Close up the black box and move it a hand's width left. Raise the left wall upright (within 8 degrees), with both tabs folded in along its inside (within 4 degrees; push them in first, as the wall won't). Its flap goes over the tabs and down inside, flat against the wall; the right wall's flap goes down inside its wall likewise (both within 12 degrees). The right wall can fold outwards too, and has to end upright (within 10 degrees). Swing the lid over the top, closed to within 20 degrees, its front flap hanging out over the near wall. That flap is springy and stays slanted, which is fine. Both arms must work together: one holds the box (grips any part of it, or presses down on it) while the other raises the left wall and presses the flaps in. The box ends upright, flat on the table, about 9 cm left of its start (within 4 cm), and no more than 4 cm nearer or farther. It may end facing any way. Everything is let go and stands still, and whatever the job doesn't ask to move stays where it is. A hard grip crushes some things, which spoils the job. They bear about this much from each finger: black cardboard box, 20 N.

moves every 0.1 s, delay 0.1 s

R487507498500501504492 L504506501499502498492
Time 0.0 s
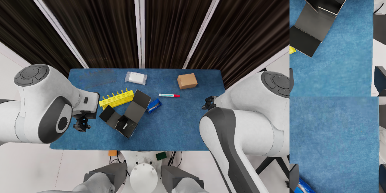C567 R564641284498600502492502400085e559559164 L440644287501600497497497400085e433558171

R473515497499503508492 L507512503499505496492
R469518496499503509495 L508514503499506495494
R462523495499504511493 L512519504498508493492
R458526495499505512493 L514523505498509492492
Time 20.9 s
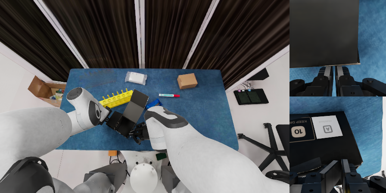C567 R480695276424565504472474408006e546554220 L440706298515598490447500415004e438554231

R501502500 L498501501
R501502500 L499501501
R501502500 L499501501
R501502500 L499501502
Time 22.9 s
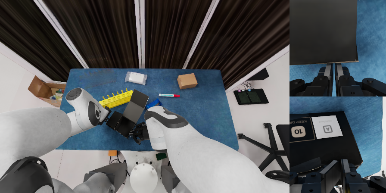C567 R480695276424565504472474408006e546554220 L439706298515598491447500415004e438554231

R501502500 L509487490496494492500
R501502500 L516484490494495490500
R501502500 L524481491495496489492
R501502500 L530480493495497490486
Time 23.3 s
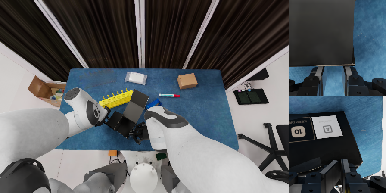C567 R480695276424565504472474408006e546554220 L441704296520597488451499413016e437554230

R501502500 L533482493496498491488
R501502500 L536485493496499492500
R501502500 L534488493497498495500
R501502500 L531490493498498498500
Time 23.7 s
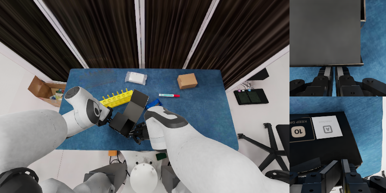C567 R480696276424565504472474408006e546554221 L448702295526596486450501413004e437553228

R501502500 L525492493499498499500
R501502500 L520492492500498500496
R501501500 L515493492501498501514
L511493492501497502500
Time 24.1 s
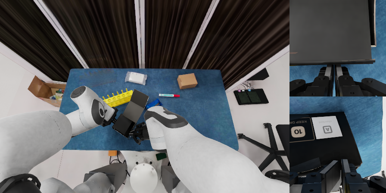C567 R480696276424565504472474408006e546554221 L454701294525596485450500413003e437553227

L508494493
R501501500 L505494493501498501492
L499491497501498501486
R501501500 L494488500501499502488
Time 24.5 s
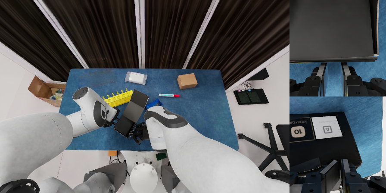C567 R480696276424565504472474408006e546554221 L455701294524596486451500413011e437553226

R501501500 L496472499503499504500
R501501500 L499457497504498506500
L516449493505497507500
R501501500 L532446488506497508500
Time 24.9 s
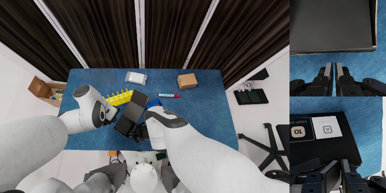C567 R480696276424565504472474408006e546554221 L454694296517598490450499413004e434552220

R501501500 L529460485504498505496
R501501500 L517475485502498503514
L502489487499498502500
L494496489498497502500
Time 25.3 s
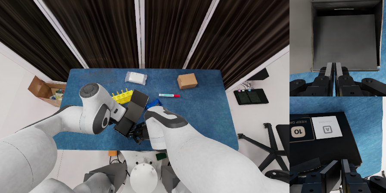C567 R480696276424565504472474408006e546554221 L463685295513599495450502413012e430551210

R501501500 L493498490498497502492
L495497491498498501486
L497496493499499501488
R501501500 L498496495
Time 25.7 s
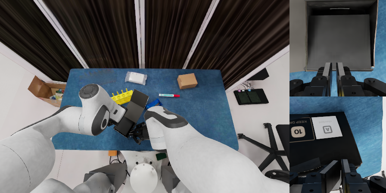C567 R480696276424565504472474408006e546554221 L462685293512599493451500413004e429551208

L499496497
L500498499
R501501500
R501501500
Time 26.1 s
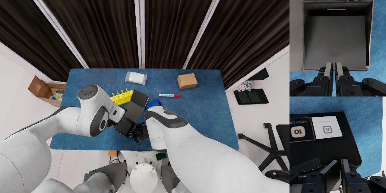C567 R480696276424565504472474408006e546554221 L462684293512599494452500412004e428551206

R501501500
R501501500
R501501500
R501501500
R501501500
R501501500
hold
R501501500
R501501500
hold
R501501500
hold
